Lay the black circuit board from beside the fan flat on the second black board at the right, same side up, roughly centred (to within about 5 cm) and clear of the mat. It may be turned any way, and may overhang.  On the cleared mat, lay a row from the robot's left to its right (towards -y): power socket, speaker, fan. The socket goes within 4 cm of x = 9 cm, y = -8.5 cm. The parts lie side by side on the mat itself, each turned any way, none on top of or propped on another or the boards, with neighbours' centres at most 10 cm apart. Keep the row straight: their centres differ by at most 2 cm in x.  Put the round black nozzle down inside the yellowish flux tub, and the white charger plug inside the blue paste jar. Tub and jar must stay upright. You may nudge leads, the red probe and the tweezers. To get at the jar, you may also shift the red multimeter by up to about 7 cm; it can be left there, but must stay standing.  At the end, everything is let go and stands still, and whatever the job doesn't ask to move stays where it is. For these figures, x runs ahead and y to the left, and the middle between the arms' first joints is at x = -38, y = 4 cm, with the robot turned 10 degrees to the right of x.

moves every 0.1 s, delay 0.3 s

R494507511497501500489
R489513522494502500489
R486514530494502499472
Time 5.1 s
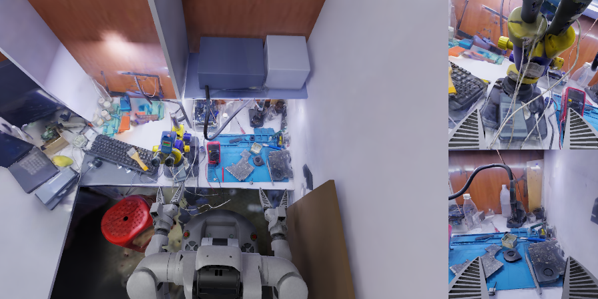C567 R568788323504535593600501495119e541740164 L438790328503537593594467510119e449739165

R486513532494503499480
R486513531494503499491
R487514531495502500482
R488517530495502500481
R489519529495503500490
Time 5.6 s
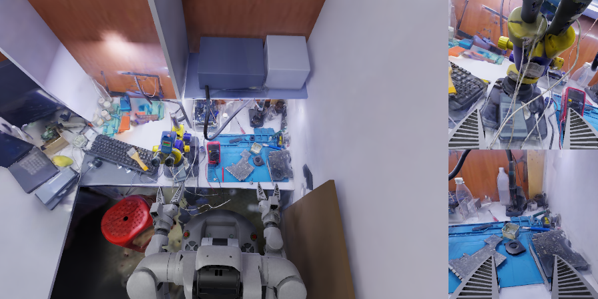C567 R562797333508546588600501491084e541756175 L438790328503537593594467510119e449739165

R489520528495503500483
R490521526496503500482
R491518522497502500490
R493513516497502500500
R495511513497502500486
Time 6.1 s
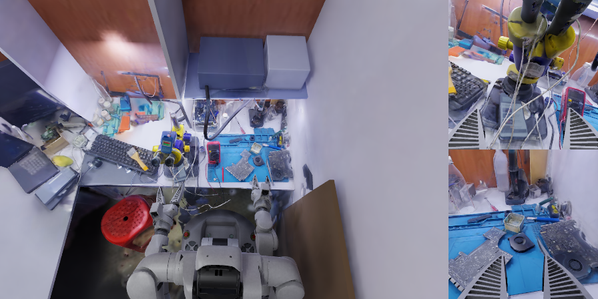C567 R556808346511555583599500486050e537772195 L438790328503537593594467510119e449739165

R496510511498501500486
R496509510499501500492
R497507508499501500500
R498504507e502505510
R499503505499501500500e504505508
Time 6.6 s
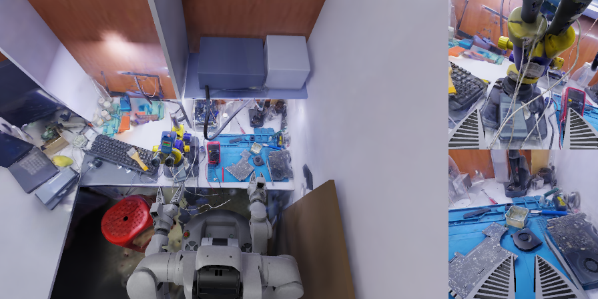C567 R553815353513560579599500484029e533776205 L438790328503537593594467510119e449739165

R498504505
R499504505
R498504504
R498503505499501500500
R499501504
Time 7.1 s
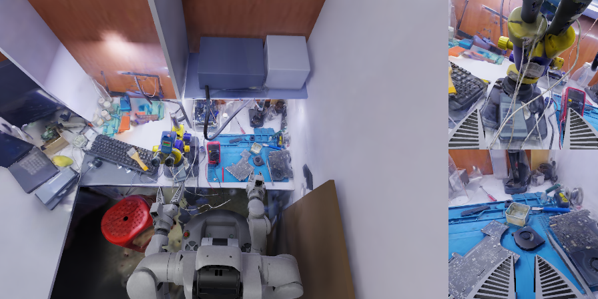C567 R552818355514561578599500483029e533778209 L438790328503537593594467510119e449739165

R498499503
Re505502501
Re505502500
hold
hold
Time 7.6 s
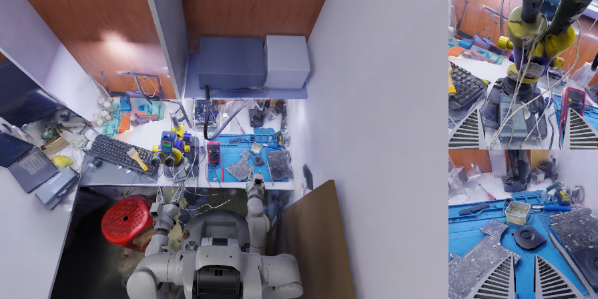C567 R552819356515562577598500482029e533778211 L438790328503537593594467510119e449739165

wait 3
R496499511500503500511
R491499523500506500511
R486497533501507501522
R485495536501508501517
R486494534501508501510
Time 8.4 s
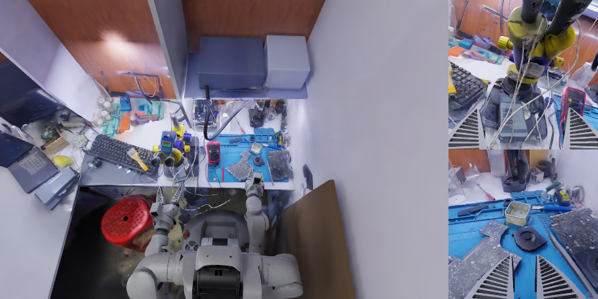C567 R551820359517562577598499479035e532778214 L438790328503537593594467510119e449739165

R485495534501508501518e485496537
R486496533500508501517e490497537
R487496530500506501511
R489495523500505501500
R493497518500504501513
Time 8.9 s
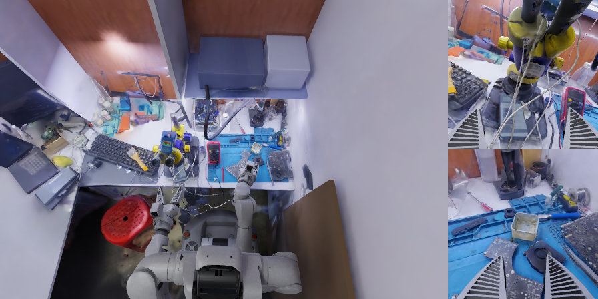C567 R546820374527563573594499466063e521776230 L438790328503537593594467510119e449739165

R495498516500504501513e501499519
R497498513500504500508e504501517
R498498512
R496498510501502500500
R496499507
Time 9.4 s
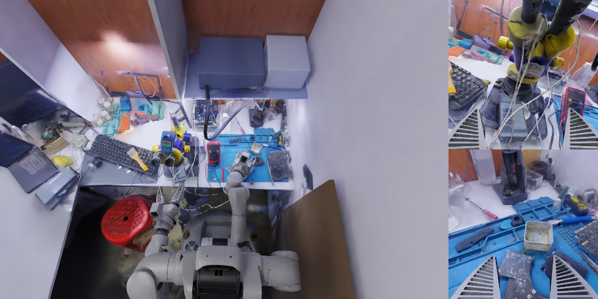C567 R542820383532564570591500459080e518774242 L438790328503537593594467510119e449739165

R497499506500502501500
R499499506
R499498506e503500509
R499499506500502500500e504501508
R500499504
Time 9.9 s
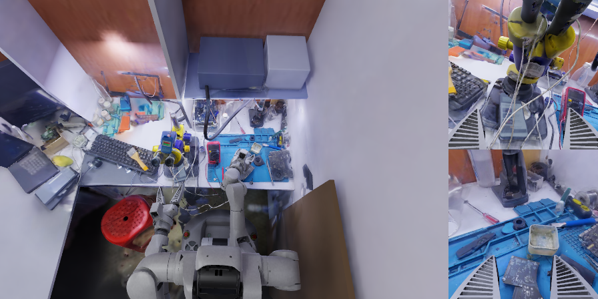C567 R540820387534564569590500456080e517773246 L438790328503537593594467510119e449739165

R498498503
R499498501
R498499501
R498499501
R498499501
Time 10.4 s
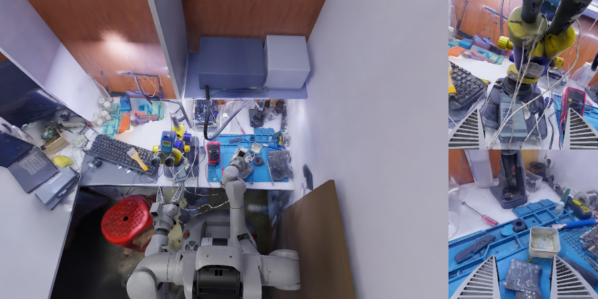C567 R540820389535564568589499455080e518773249 L438790328503537593594467510119e449739165

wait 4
R503507504500505500492
R505514507500510500492
R506513507500510500495
R504510506500506500500
R505509504500504500500
R505509502500503500500
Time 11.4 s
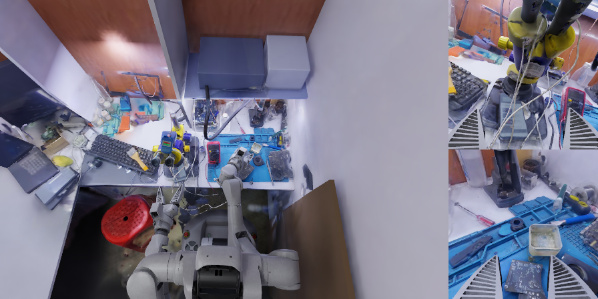C567 R541823391540564565585500448072e516772251 L438790328503537593594467510119e449739165

R503506501
R502505501
R502505500
R502506500
R502507500e507505501
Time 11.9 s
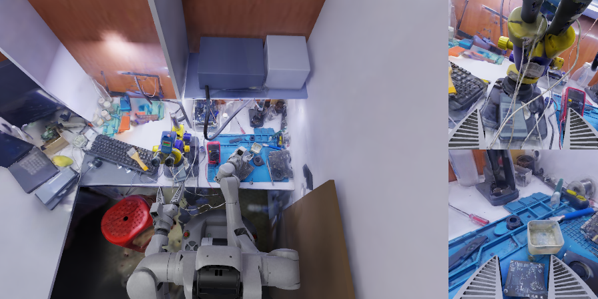C567 R542827392543564563583500444072e516770254 L438790328503537593594467510119e449739165

R502508500e508505501
R502504500
R501502500500500500460
R500500500500500500460
R500500500500500500460
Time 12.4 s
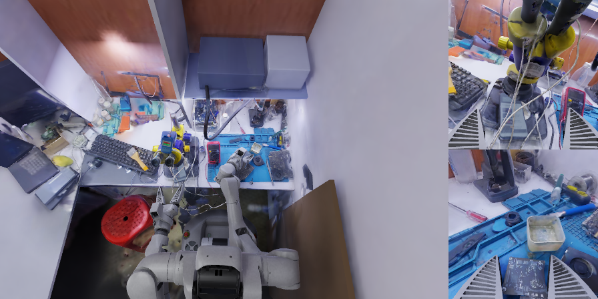C567 R542830392543565563582500443072e518772254 L438790328503537593594467510119e449739165

R500500500500500500460
R500500500500500500460
R500500500500500500460
hold
hold
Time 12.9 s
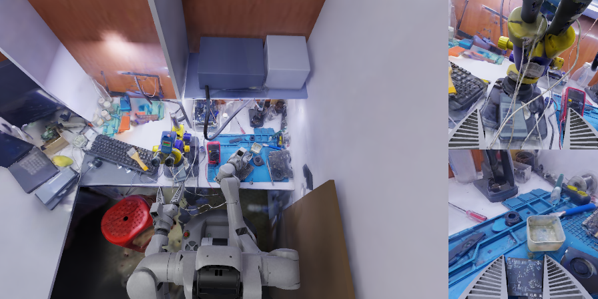C567 R542830392543564563582500443054e518772254 L438790328503537593594467510119e449739165

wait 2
R502487498
R503474497500498499490
R507467496500497499490
R513468494500496499490
R525481496500496498490
R534495498499497498490
R540502498499497498490
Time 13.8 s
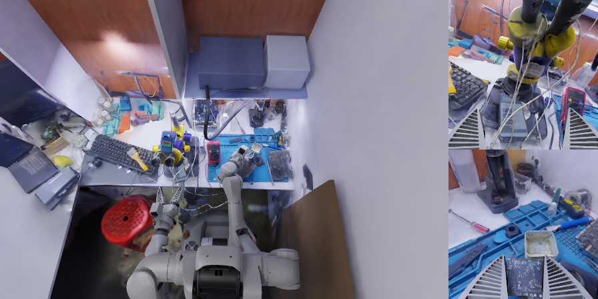C567 R544819392542564565584500446054e518772254 L438790328503537593594467510119e449739165

R524501499
R525502499500498499490e509505499
R530503500500497499490e512506500
R541503498499498498490
R528503498
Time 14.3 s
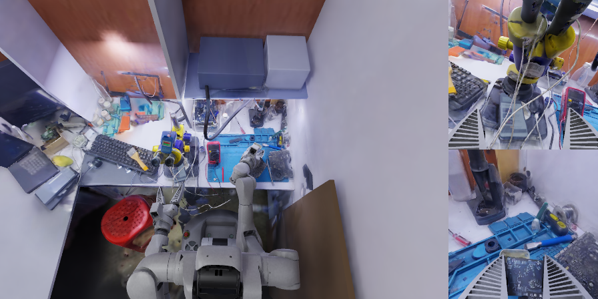C567 R558815391540562567587498450054e525776254 L438790328503537593594467510119e449739165

R527501499500498499490
R530500501500496499490
R541501500500497498490
R526502499
R526502500499498499490
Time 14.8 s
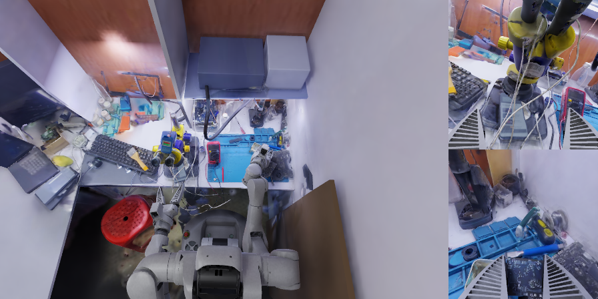C567 R572816391538562569589497454054e532779255 L438790328503537593594467510119e449739165

R527505500499497499490
R532502500500498498490e531507500
R519501500e524505499
R518507498
R513513498
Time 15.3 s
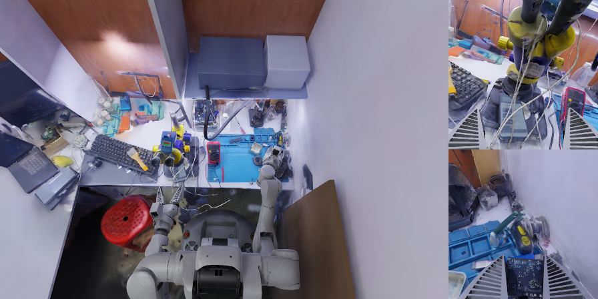C567 R586817392536562570590495458054e543782255 L438790328503537593594467510119e449739165

R510514498499499500490
R506510498
R504509498
R501509498
R501509498
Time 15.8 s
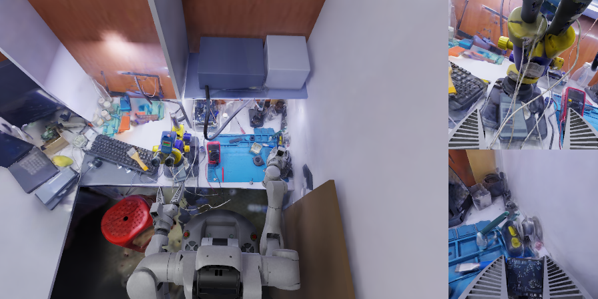C567 R592819392536561570591494459054e550784254 L438790328503537593594467510119e449739165

R500509498
R500508499
R500508498
R501508498e507502495
R501506498e507502495
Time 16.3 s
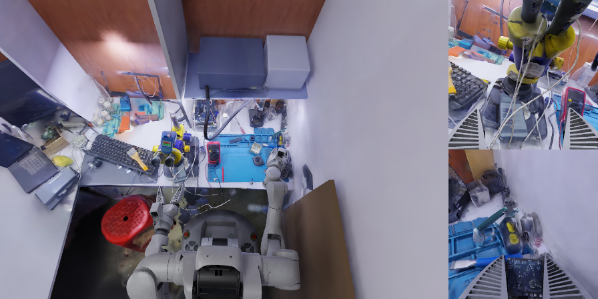C567 R593823392535562570591495459054e551784253 L438790328503537593594467510119e449739165

R502504498
R501502498
R500502498
R500502498
R500502498
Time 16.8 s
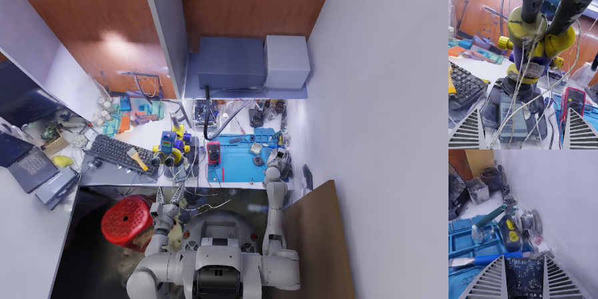C567 R593824392536561570591494459054e553784252 L438790328503537593594467510119e449739165

R500502499
hold
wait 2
R500500500500500500516
R500500500500500500516
R500500500500500500515
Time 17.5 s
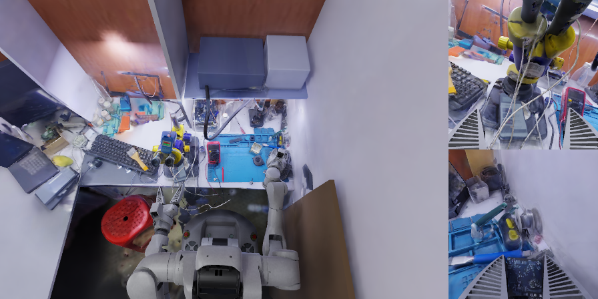C567 R593825391536562570591494459054e553784252 L438790328503537593594467510119e449739165

R500500500500500500505
hold
hold
hold
R499491499
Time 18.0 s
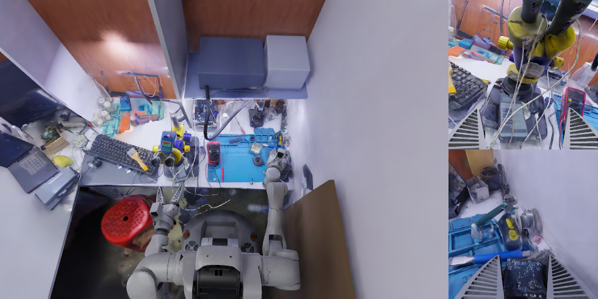C567 R593825391536562570591494459067e553784252 L438790328503537593594467510119e449739165

R498482499
R494477498502500500524
R492474498503500499524
R493485497501500499514
R496496498
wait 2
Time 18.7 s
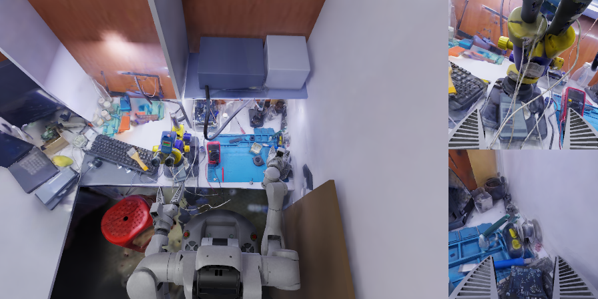C567 R591816391536560572591494459089e551784252 L438790328503537593594467510119e449739165

hold
R498499500500499500500e499500498
R490500498501496500500e496501494
R479501495501493500500e492501488
R469506490499490501500e489502483
R463507485499489501500e486501480
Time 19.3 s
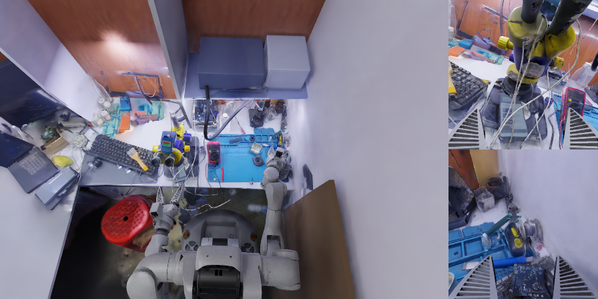C567 R590816390535560572592494460090e550784252 L438790328503537593594467510119e449739165

R461508480498488501500e484500476
R460510475497488503500e483499474
R464509472497490504500e484498475
R468508472497491504500e485498476
R474507473497493503500e487497479
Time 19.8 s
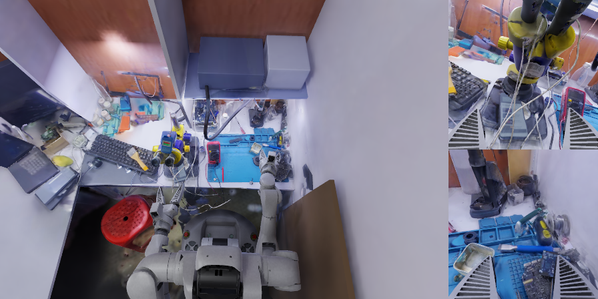C567 R573817385521560577597495478090e544785243 L438790328503537593594467510119e449739165

R481506478497495503500e490497484
R489504485498497502500e494498490
R496503493e497499495
R499502497
R500502498
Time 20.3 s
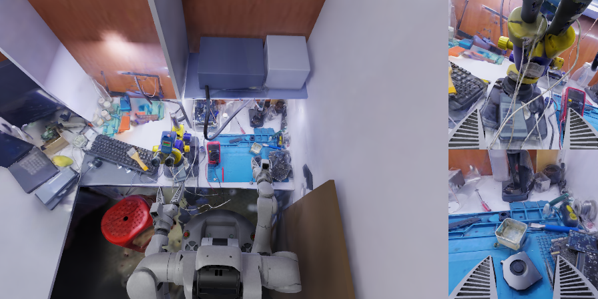C567 R560819375508564577600499490090e538784235 L438790328503537593594467510119e449739165

R500501499
hold
hold
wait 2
R500508504500503500495
R501515508500505500495
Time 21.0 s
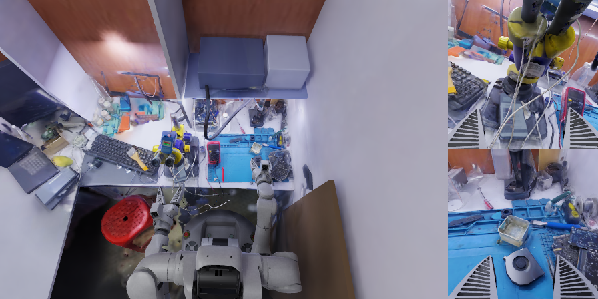C567 R559819373507564576600500491090e536783234 L438790328503537593594467510119e449739165

R500515509500505500495
R501512506500503500500
R501509505
R502507505501502500500
R503505503
R502505501e506502499
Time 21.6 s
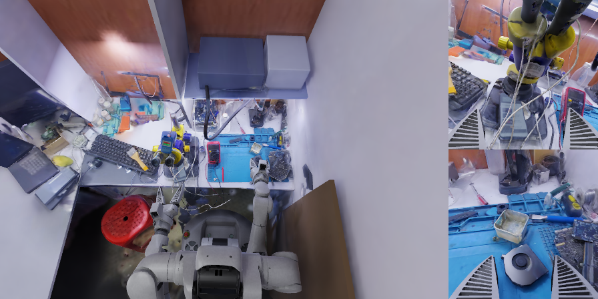C567 R558826376511565575599500486084e532782234 L438790328503537593594467510119e449739165

R503506500e509503499
R504507500
R503507500
R502507500
R502505500
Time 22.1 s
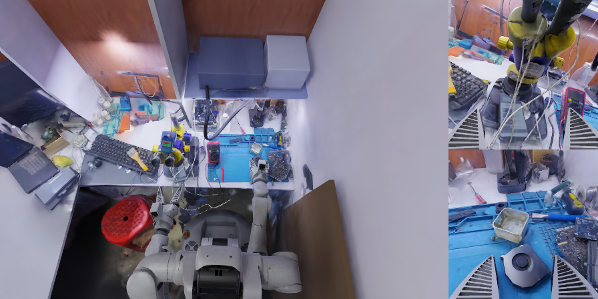C567 R559828377512564576599500484084e533782234 L438790328503537593594467510119e449739165

R502502500500500500495
R502501500500500500495e506502500
R502501500500501500490
R503501500500501500490
R500500500500500501490
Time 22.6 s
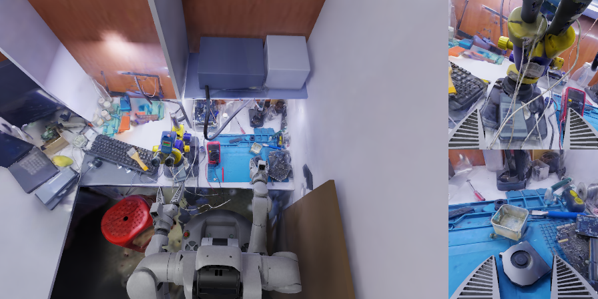C567 R559830377512564576599500485080e533782233 L438790328503537593594467510119e449739165

R500500500500500500490
R500500500500500500495
R501500500500500500495
R500500500500500500495
R500500500500500500505
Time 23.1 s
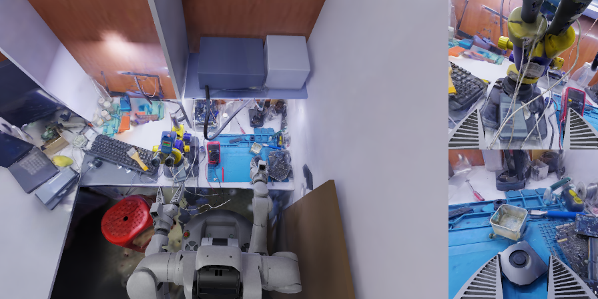C567 R559830377512564576599500484070e534782233 L438790328503537593594467510119e449739165

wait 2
R496492494500502500500
R492485488500505500500
R487489484500507500500
R488498483499508500500
R489501486500508500500
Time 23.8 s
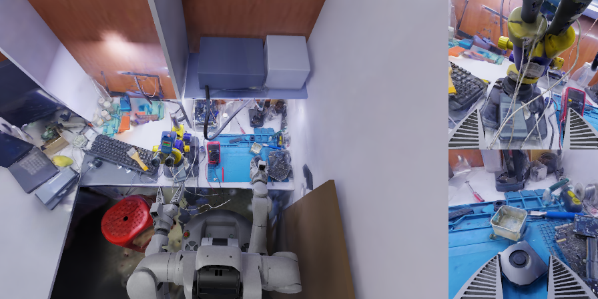C567 R558828376514564576598500482070e533782232 L438790328503537593594467510119e449739165

R492500489500507500500e493495488
R494501490500505500500e501499491
R497503494
R498505497500501500500
R497506498
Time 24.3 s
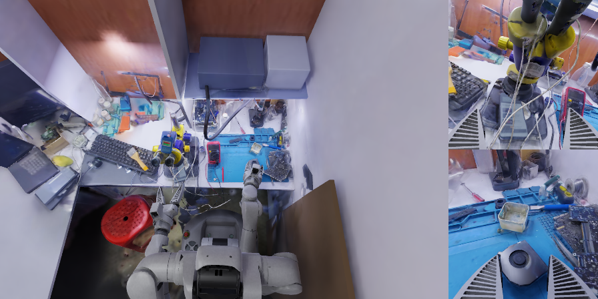C567 R553826370523564573595500470070e524777227 L438790328503537593594467510119e449739165

R497505499500501501500e510505498
R497505498e513506497
R500504499501501499500
R499502501
R499502500
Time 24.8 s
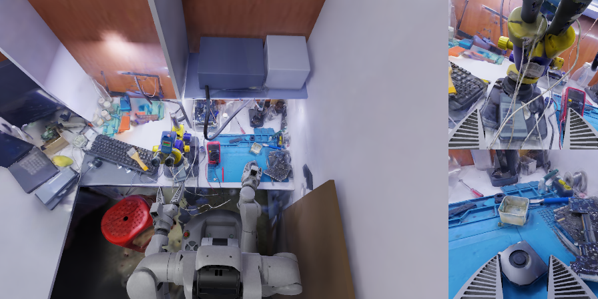C567 R551829368524565572595501468070e525778225 L438790328503537593594467510119e449739165

Re506503501
Re506503501
hold
hold
hold
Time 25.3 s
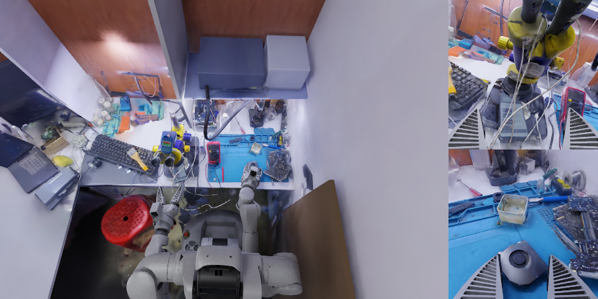C567 R551830368525564573594501467070e527779224 L438790328503537593594467510119e449739165

R499499500500500500514
R499499500500500500512
R499499501500500500508
hold
hold
